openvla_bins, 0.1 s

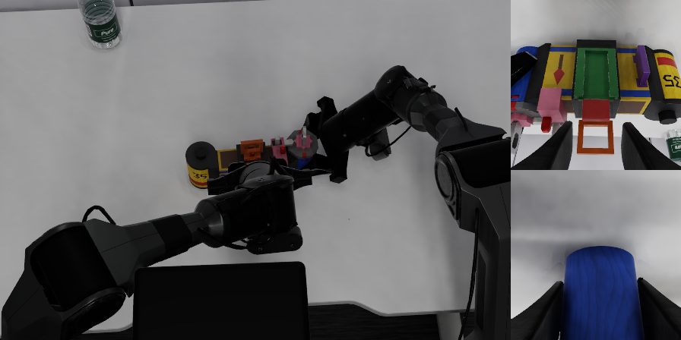R 78 -20 1255, -61 41 68, 11 89 -44, 49. L 1 6 1136, -7 -17 98, -99 10 -6, 32. Camera 1144, 0 -45 -89

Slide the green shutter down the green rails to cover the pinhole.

128 128 128 128 128 128 95 128 128 128 128 128 128 80
